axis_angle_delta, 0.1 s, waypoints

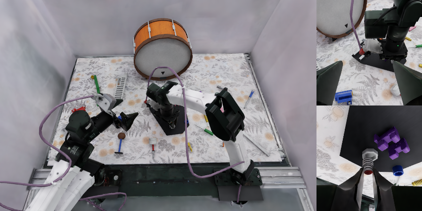R 247 -31 43, -2 -2 -100, 79 -61 0, 14. L 226 157 250, 74 -67 -8, -67 -74 1, 88. Camera -126 23 853, 51 2 -86, 0 -100 -2

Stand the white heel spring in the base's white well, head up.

right position: 0.5 0.3 0.0; rotation: 0.26 -0.96 -0.08 1.7; gripper: 0.0
left position: 0.0 0.0 0.0; rotation: 0.14 0.19 0.97 0.8; gripper: 8.9
